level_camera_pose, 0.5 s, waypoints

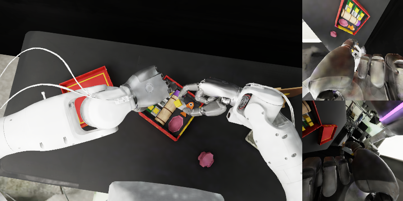R 94 771 132, -78 50 -36, 31 -19 -93, 15, tips -45 -83 193, -43 -106 194, -26 -77 96, -8 -80 90, 10 -87 79. L 27 722 165, 19 95 25, 69 -31 65, 26, tips -47 78 193, -45 111 193, -25 79 99, -6 81 93, 14 87 84. Camera 1030, 0 98 19, 100 0 0
R524693283422550464531481407015t500500500i500500500m500500500r500500500l500500500 L507681291519595525569469565026t500500500i500500500m500500500r500500500l500500500

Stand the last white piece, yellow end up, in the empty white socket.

R524693283421549463531480407000 L509676289524594524573466560028i500499500
